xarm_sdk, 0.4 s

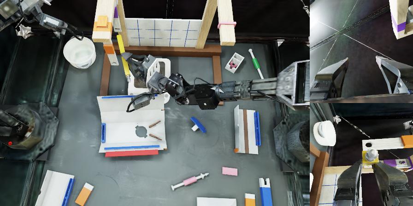R 201 131 204, 49 87 1, -1 0 100, 18. L 290 232 468, 61 -76 21, 46 12 -88, 59. Camera -183 23 836, 36 2 -93, 5 -100 0
right.set_servo_cartesian([201.0, 130.8, 204.4, 89.5, 0.5, 150.5])
right.set_gripper_position(248)
left.set_servo_cartesian([289.8, 231.7, 467.9, -76.3, 25.4, -135.3])
left.set_gripper_position(835)

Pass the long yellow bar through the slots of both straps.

right.set_gripper_position(37)
left.set_servo_cartesian([291.1, 231.1, 405.0, -80.4, 31.3, -138.0])
left.set_gripper_position(850)
